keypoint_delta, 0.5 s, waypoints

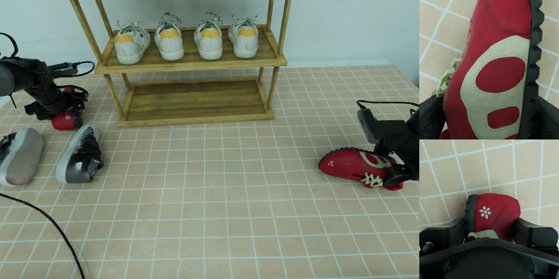R 378 452 321, -9 100 0, -12 -1 -99, 62. L -423 453 535, -20 87 45, 92 1 40, 65. Camera 496, -2 73 68, 100 2 0

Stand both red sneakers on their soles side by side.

R491472504493498464502500544 L511442477461498487537500518
